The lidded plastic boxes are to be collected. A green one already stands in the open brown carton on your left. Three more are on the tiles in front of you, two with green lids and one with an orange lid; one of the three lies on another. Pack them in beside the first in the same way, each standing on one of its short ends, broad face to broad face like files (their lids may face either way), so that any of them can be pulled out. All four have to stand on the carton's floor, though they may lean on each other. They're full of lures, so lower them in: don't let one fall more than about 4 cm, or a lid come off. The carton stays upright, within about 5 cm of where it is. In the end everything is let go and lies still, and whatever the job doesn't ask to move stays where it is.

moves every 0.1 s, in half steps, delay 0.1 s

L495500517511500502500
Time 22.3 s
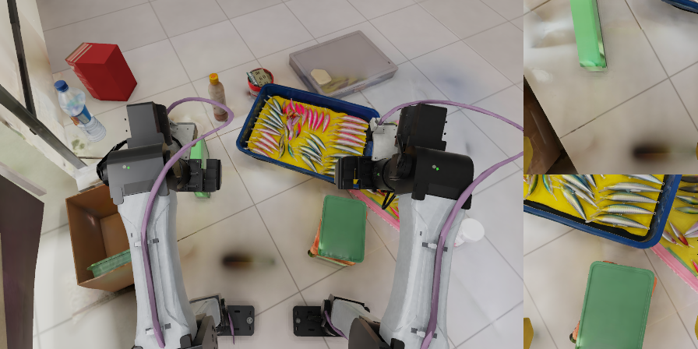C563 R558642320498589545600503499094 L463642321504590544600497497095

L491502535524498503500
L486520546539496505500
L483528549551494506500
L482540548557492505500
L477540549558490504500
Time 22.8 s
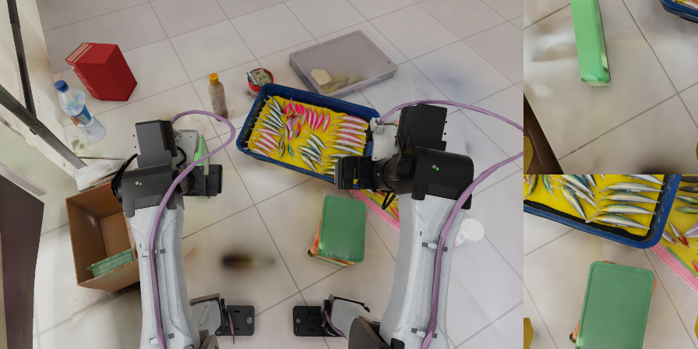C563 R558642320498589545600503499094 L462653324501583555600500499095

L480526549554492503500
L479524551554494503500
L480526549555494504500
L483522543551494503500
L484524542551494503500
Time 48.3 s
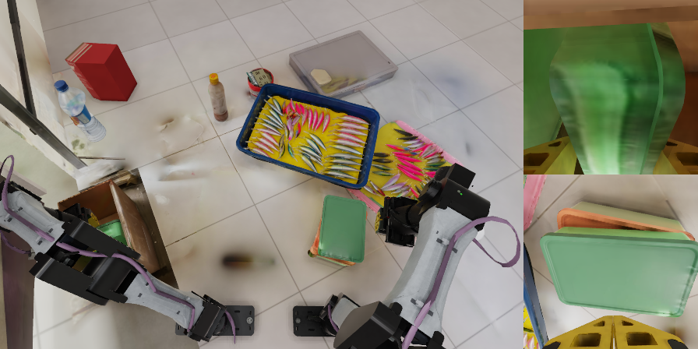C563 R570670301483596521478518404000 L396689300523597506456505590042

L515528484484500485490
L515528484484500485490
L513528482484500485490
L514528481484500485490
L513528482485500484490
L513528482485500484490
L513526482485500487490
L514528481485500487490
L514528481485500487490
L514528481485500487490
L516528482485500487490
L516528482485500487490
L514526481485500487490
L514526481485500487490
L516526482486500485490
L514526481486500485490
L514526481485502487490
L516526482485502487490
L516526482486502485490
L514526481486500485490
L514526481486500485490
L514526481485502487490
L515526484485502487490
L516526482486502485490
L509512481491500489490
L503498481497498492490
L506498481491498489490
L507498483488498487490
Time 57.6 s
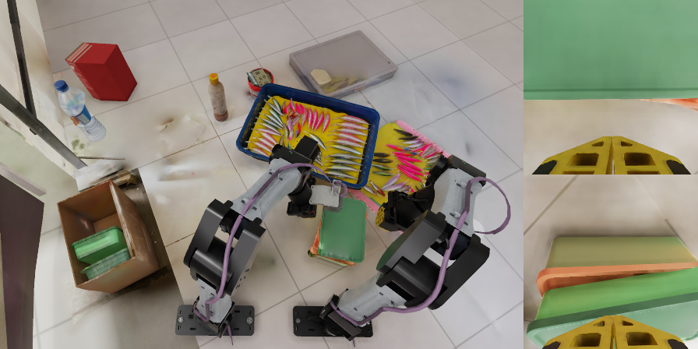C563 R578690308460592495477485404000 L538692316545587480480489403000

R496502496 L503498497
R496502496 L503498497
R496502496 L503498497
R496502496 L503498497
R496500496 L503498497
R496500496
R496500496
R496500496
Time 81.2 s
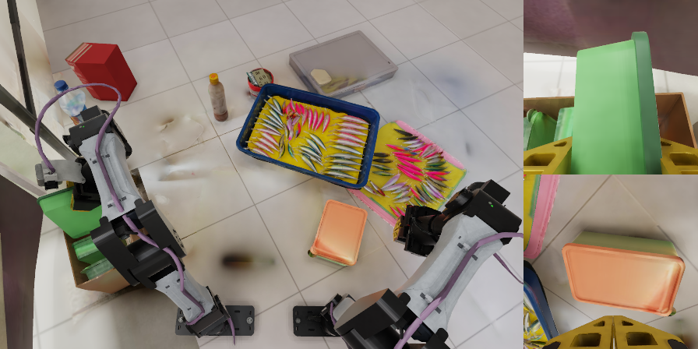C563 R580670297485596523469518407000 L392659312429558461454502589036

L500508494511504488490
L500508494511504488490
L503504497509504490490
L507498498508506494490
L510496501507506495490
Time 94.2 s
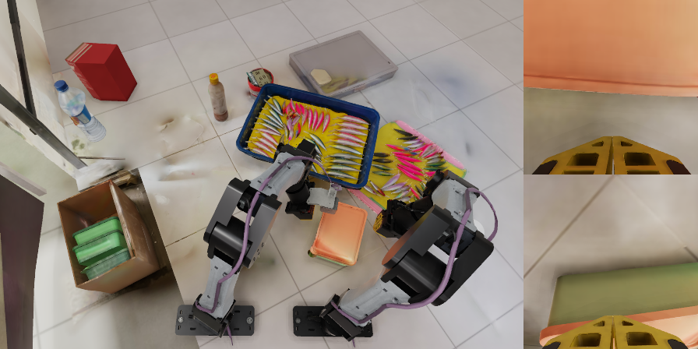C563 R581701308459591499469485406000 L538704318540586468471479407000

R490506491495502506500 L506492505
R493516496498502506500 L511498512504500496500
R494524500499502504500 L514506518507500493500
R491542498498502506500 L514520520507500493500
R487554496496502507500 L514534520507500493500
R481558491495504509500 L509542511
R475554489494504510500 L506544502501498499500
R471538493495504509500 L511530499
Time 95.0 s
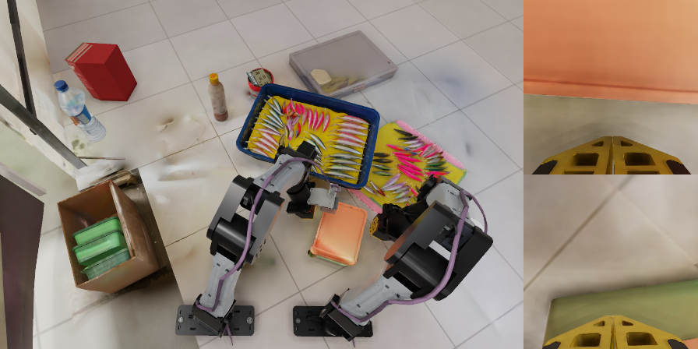C563 R579709307457590498469483407000 L540710319542585470471481406000

R469526496495504509500 L518518498499498499500
R462512501496502510500 L532506494500500494500
R456506501496502513500 L541498491498500493500
R450500496495502517500 L545490489498502490500
R447496490494502519500 L546484487498502487500
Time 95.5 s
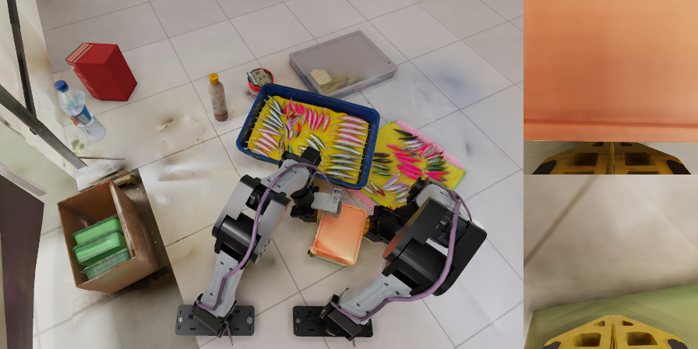C563 R574711307455589497470481407000 L544712317543585469469482407000

R448486486493502520500 L539474489497502489500
R441474482490500523500 L542466483497504489500
R441454485493500523500 L542446489499504489500
R443436489497500524500 L547428499505504486500
R448412499511498521500 L556402515523502477500
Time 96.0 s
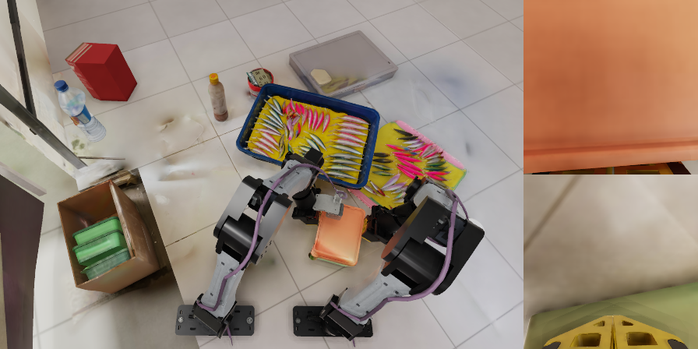C563 R574710307455589496469481407000 L543710316540586467470478407000

R452396511527498518500 L561380528541502469500
R453388514546496514500 L563356532562502461500
R453386520562494512500 L562344536575502455500
R450398517570492512500 L560350529582502453500
R449414519576490511500 L560360529585502453500
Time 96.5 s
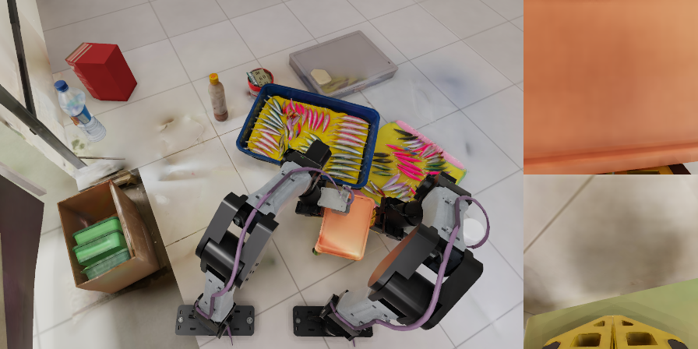C563 R576692311466592521471511405000 L546694319548588493470508405000

R450428523579488511500 L558370528588500452500
R453430528583486509500 L560370529591502449500
R459430534588484506500 L563364529595502448500
R464428537592484502500 L564358530597504445500
R470430540596482497500 L564352527602504443500
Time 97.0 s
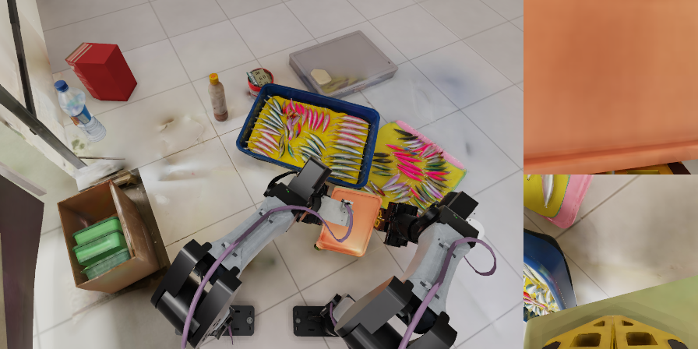C563 R576683312475578558475553419000 L546684320557576531475552418000

R473430543600478493500 L562348526606506441500
R475438540600476490500 L561352519607506440500
R478444537601474486500 L557356514607506440500
R475456528594472485500 L551376503599508443500
R470462522588472482500 L546388493592510445500
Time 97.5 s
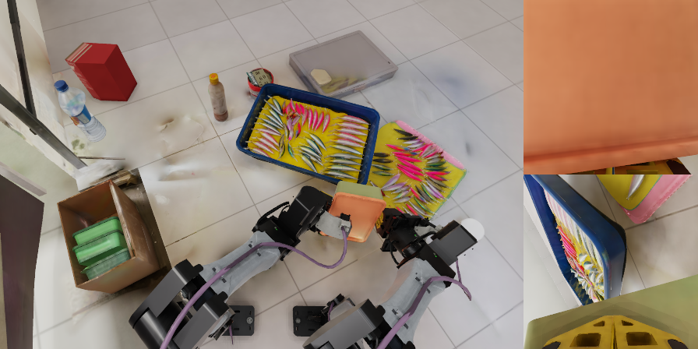C563 R578681315482546587484586452000 L547681322565546561485586451000

R464474513573472487500 L546414487575512455500
R456486504560472492500 L544434480564514461500
R452492500545470500500 L543444476548516468500
R446494495533470505500 L541452472537518474500
R445482496527470506500 L541442472528520474500
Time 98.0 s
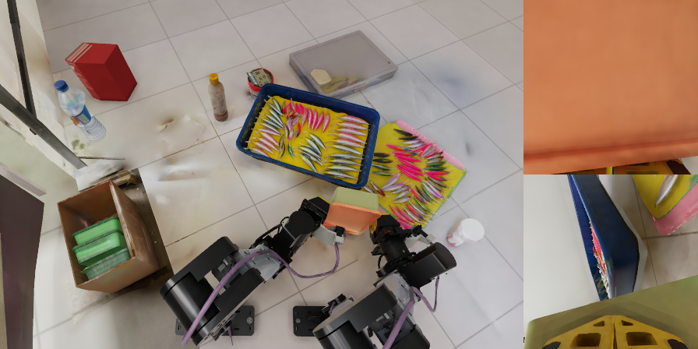C563 R577688315485525596487595473000 L547687323565527571490596473000

R446476495523470504500 L542438471523520477500
R446476495519470506500 L542436471519522479500
R446478495517470507500 L542440471516522479500
R446480495515470508500 L542442471516522479500
R444482493515470508500 L542444471514522481500
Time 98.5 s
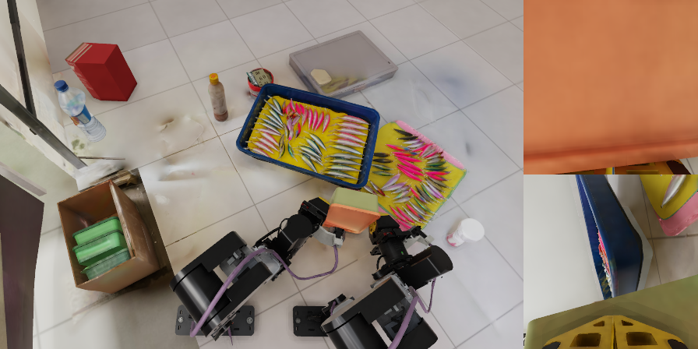C563 R577687315485521596489597477000 L547687323566523572491597477000

R444484493513470509500 L542446471514522481500
R444484493513470509500 L542444471514522481500
R444484493513470509500 L542444471514522481500
R444484493513470509500 L541446469514522481500
R446484495514470505500 L542444471516522479500
R449486494517470502500 L542442471517522478500
R449496494517470502500 L544452472517520478500
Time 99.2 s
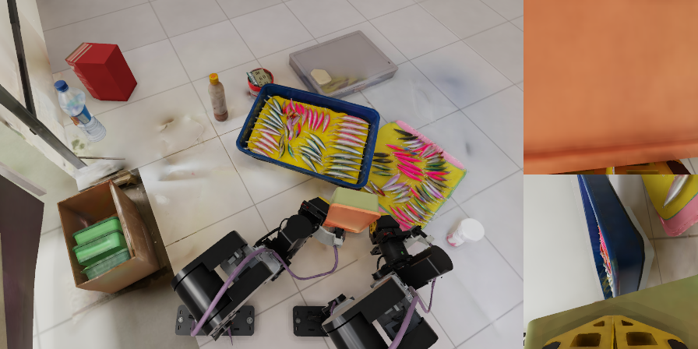C563 R578687316485521597489597477000 L547687323566522572492597478000

R449506494514472502500 L541462472517520478500
R453512493513474504500 L534472477516518479500
R457512491511476502500 L529476480514516481500
R465510491510478504500 L515486484509512487500
R475508489507482504500 L501494487507508493500
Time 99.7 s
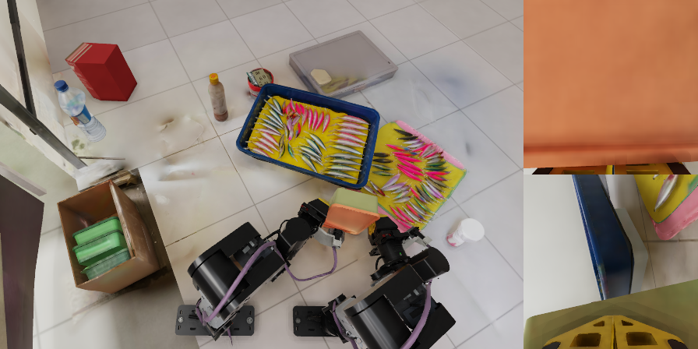C563 R578691316484520597488597478000 L548690323566519572494598480000

R488502487506484505500 L485508490496508499500
R501496484502488507500 L471520493488506505500
R509482487498492509500 L466520496475506507514
R516472488493496505500 L460508499465502506508
R510464485486500501500 L470482500459500501511
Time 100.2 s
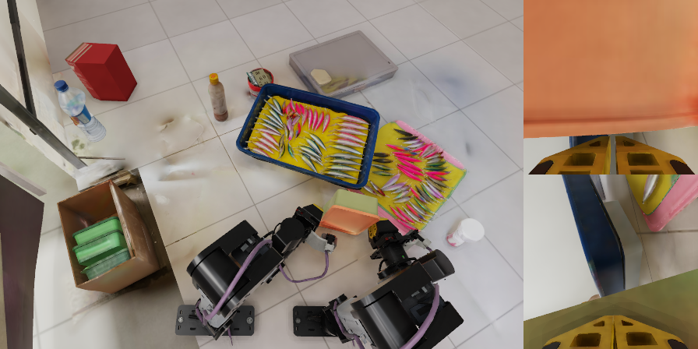C563 R579691314480522595483595474000 L543696321568532566486594469010

R502468483480500501500 L480476495452502500500
R495478479466502505500 L490472494445502499515
R493490475455506508500 L490472491438502501511
R492492466441508509500 L489470485431504503518
R490492457433510510500 L488468481425504503512
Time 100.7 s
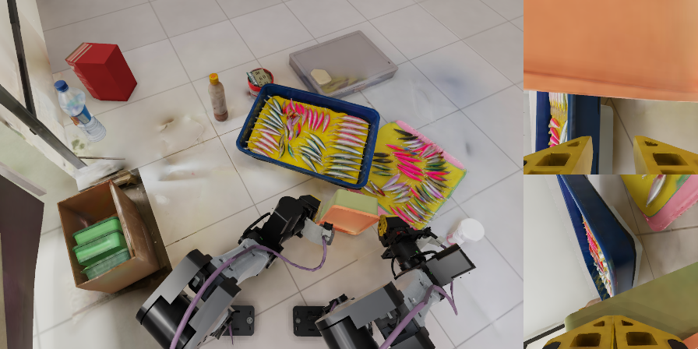C563 R582684312482539591481589458000 L541689321570550551484580442029

R487488446420510512500 L490462475419504503520
R485484433409512512500 L493458469415506505514
R484478419399514514500 L498452466410506505523
R486474407393516515500 L504458463404506506516
R486478413397518513500 L515466468401506506526
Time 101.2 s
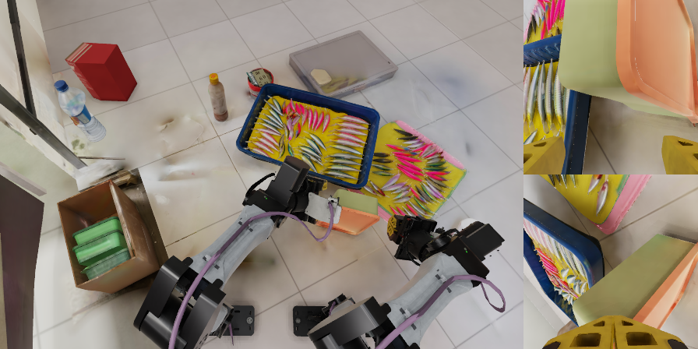C563 R582674304486577562475558423000 L543678322570568520480546413064

R484480422404516511500 L527466473402504504518
R483486444427510507500 L545478486421502502522
R488486462446508503500 L556488494438500501513
R493496472466506502500 L562508488457500500507
R497498479479506500500 L566516486474500499500
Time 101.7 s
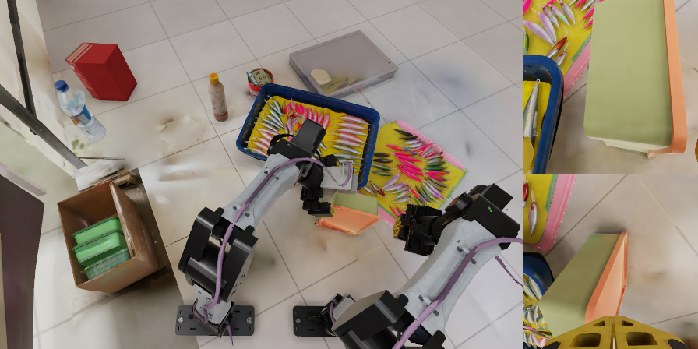C563 R580670299484595528471523407000 L553676324569571486477503403094

R501500484487504499500 L557518478486500498500
R502498491493502499500 L549512484494500498500
R504498496 L535504497
R505498497 L524502503
R507498498 L515500508
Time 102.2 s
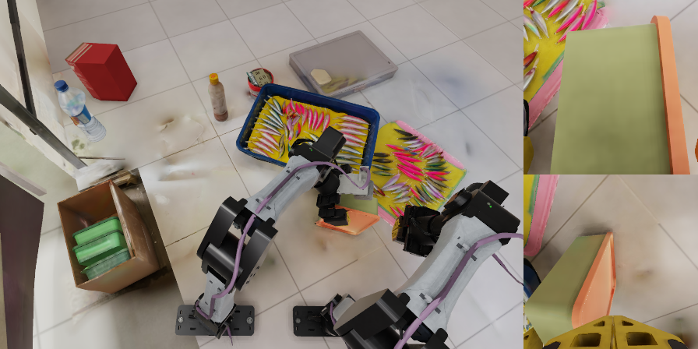C563 R580671297484596524469518407000 L561680318567571479475495403094

R506498500 L509502508
R506498500 L507502507
R504496498 L506502505
R504496498 L504502504
R504496498 L504502504
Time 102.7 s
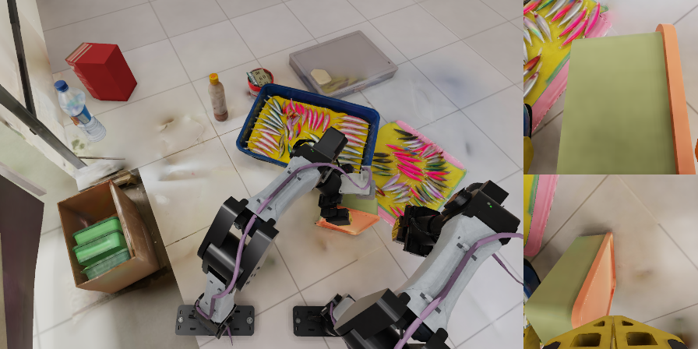C563 R580671297484596524469518407000 L562680319568571480476496403094

R506496500 L504502504
R506496500 L504502504
R504498498 L504502504
L504502504
L503500505
L502500504
L502500504
L502500504
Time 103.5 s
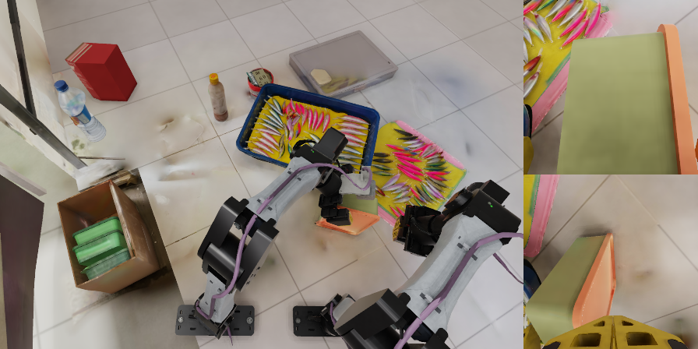C563 R580670297485596523469518407000 L562681319568570480476496403094

L502500504
L502500504
L502500504
L502500504
hold
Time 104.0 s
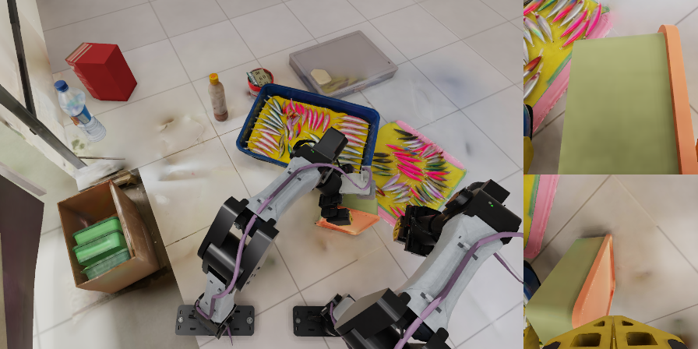C563 R580670297485596523469518407000 L562681319568570480476496403094

hold
hold
L500500494500504500487
L496498486500508500487
L496498486500508500460
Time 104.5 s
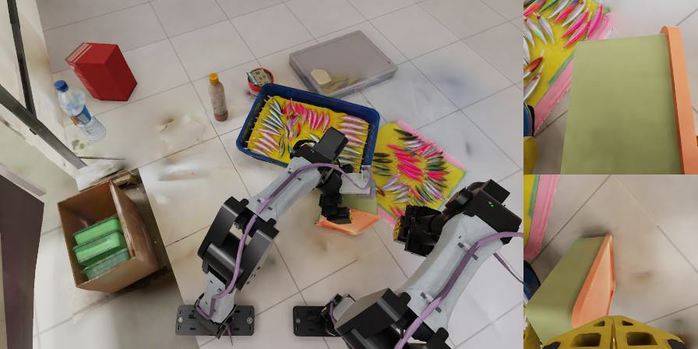C563 R580670297485596523469518407000 L562681319569570481476496403082

L498496487499508501460
L498496490500506500470
L498496490500506500480
L498496493500504500480
L498496493500504500480
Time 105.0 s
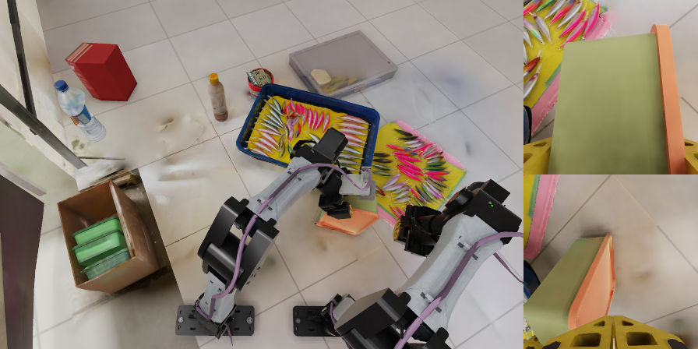C563 R580670297485596523469518407000 L562681319568570480475496403056

L492488488495502503490
L486482482491502508490
L473454492488490513490
L461426505486480519490
L435394533489458525490
L408374558492438527490
L370378571492416533490
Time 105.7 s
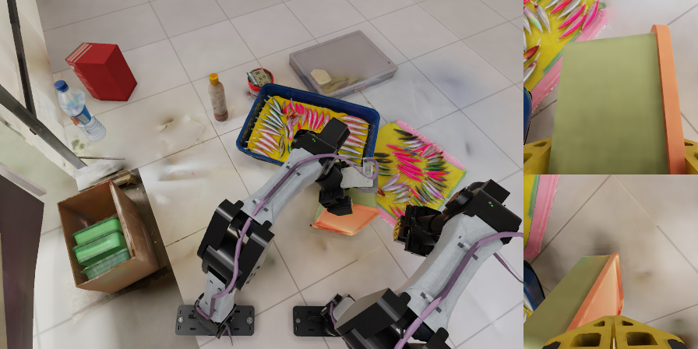C563 R580670297485596523469518407000 L557670322563576483490486402056

L344380570492400536490
L327390562493390534490
L319402556495384533490
L313422548495380530490
L310434542496376529490
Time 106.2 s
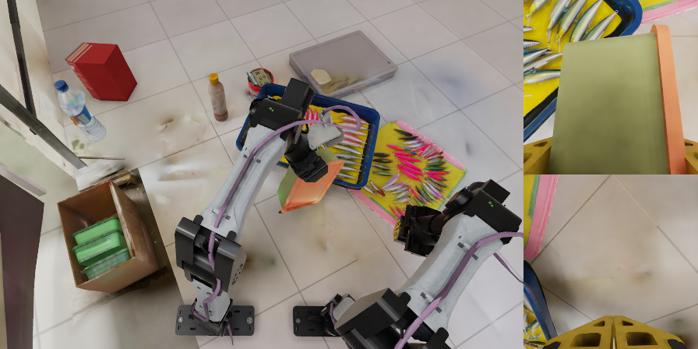C563 R580670297485596523469518407000 L527655338546587514555485418056

L308442532499374526490
L307440527504372525490
L307440515510372522490
L305438508515372522490
L304438494520372523490
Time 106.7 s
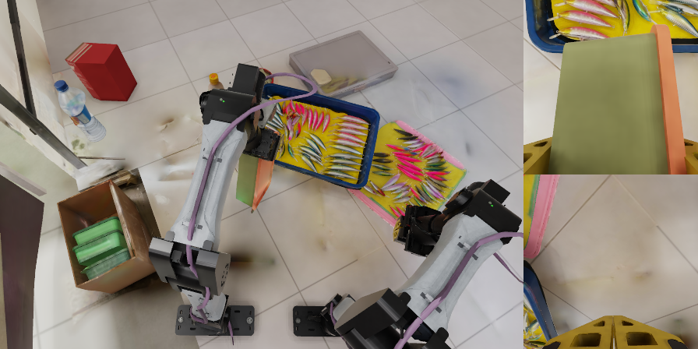C563 R580670297485596523469518407000 L493651344513594533598494480056

L304440486521370524490
L306442472526370525490
L305444463527370527490
L307442449532372531490
L309442437535372533490
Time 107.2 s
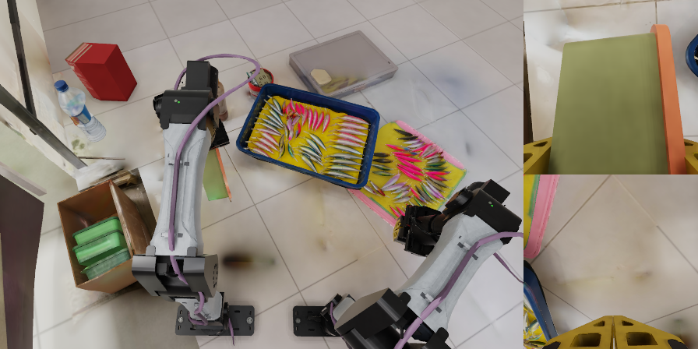C563 R580670297485596523469518407000 L459647343473590534584504555056

L316442424536374538490
L321438415538374542490
L327436405540376549490
L331432398540376554490
L338434388537380560490
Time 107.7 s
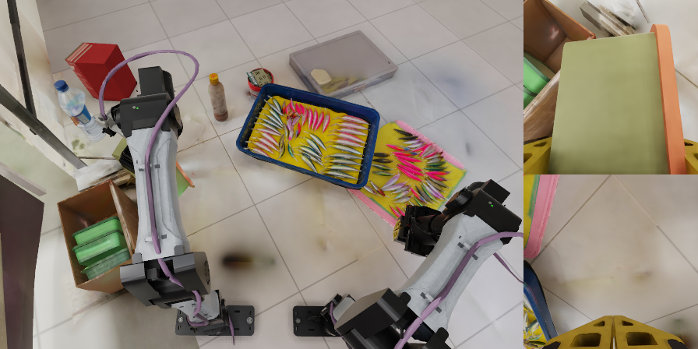C563 R580670297485596523469518407000 L428643331439578514523501597056

L345432383535382566490
L360444389526396564490
L378456399516408560490
L410460420507432549490
L435462437501452541490
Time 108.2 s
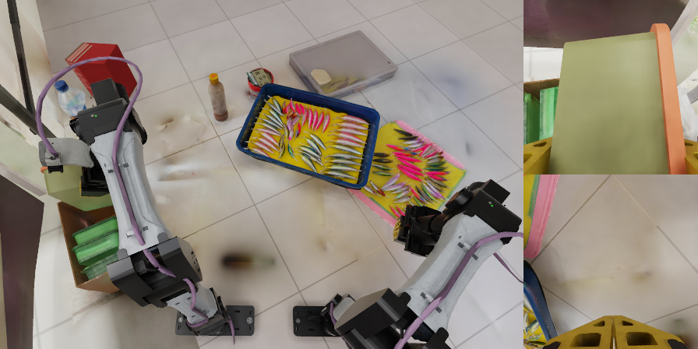C563 R580670297485596523469518407000 L403641316422560480463483591056

L462454455500472533490
L478448464499484528490
L484450470497490524490
L487452472495492520490
L487452472495492520490
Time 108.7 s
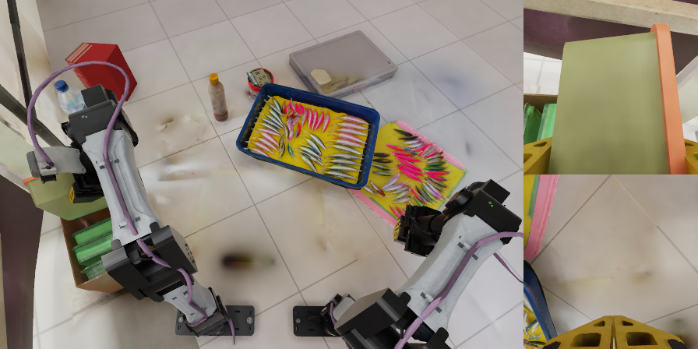C563 R580670297485596523469518407000 L400641314421556474456479588056

L487452472495492520490
L487452472494492519490
L487452472494492519490
L487454472494494519490
L487458472491494519490
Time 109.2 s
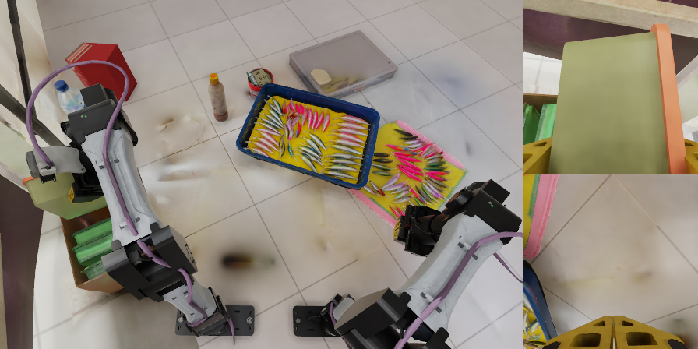C563 R580670297485596523469518407000 L400640314421556474456478587056

L487458472491494519490
L488458471491494519490
L488458471493494517490
L488460471493494517490
L488460471493494517490
L487460472493494517490
L488460471493494517490
L488460471493494517490
L488460471493494517490
L488460471493494517490
L488460471491494519490
L490462475493494517490
L493466478492496515490
L496468480495496512490
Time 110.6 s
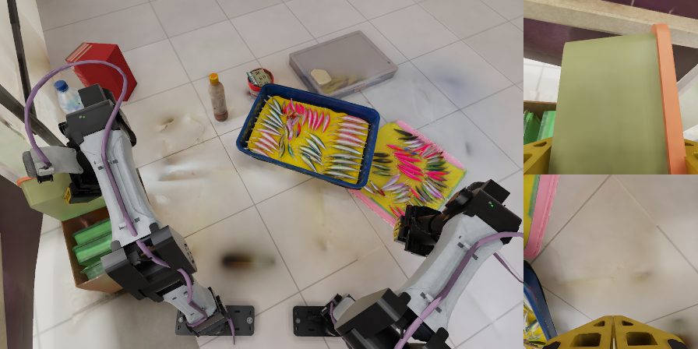C563 R580670297485596523469518407000 L399639312420553472456478587056

L498470482495496512490
L498470482495496512490
L496470483496498510490
L496470483496498510490
L498470485496498510490
L494476486494496510490
L491480489494496510490
L487484491491494510490
L484488494488494511490
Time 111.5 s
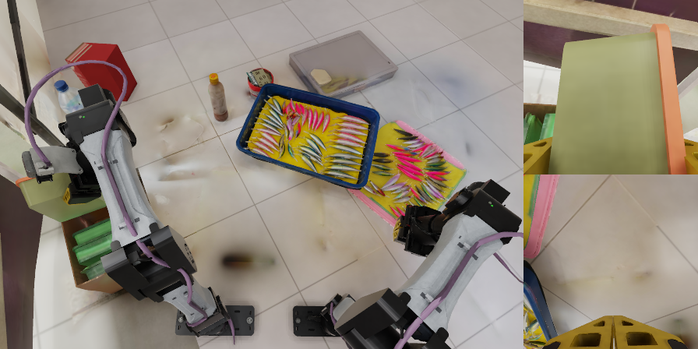C563 R580670297485596523469518407000 L399639312419552472455478587056

L483492495486494509490
L483496498486494509490
L484494497486494509490
L483492495488494511490
L484488494488494511490
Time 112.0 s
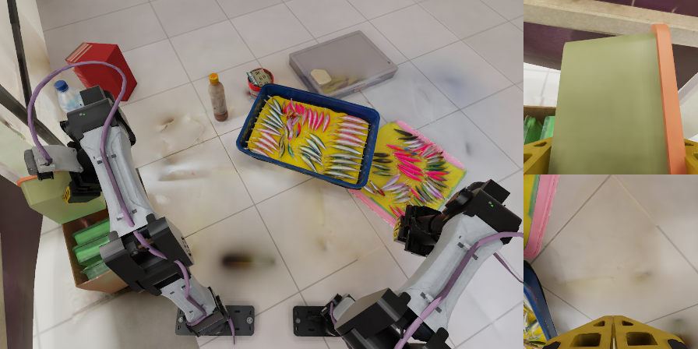C563 R580670297485596523469518407000 L397642313420551468454483587056

L487490494491496510490
L488492495492496509490
L490496496492496509490
L490502496492496509490
L489506498491496508490
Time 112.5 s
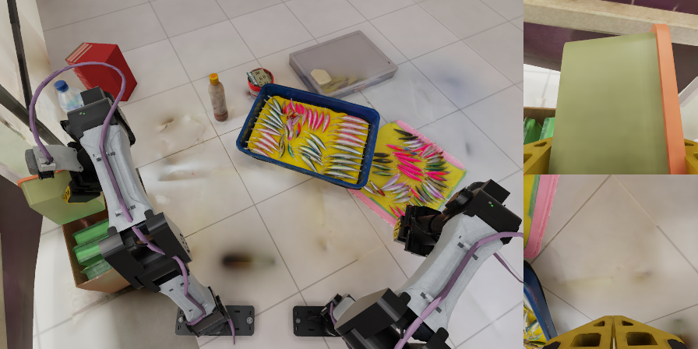C563 R580670297485596523469518407000 L396643314420550467453484587056

L490510499491498508490
L490510499491498508490
L491506498492498509490
L490496496492498509490
L490492496492498509490
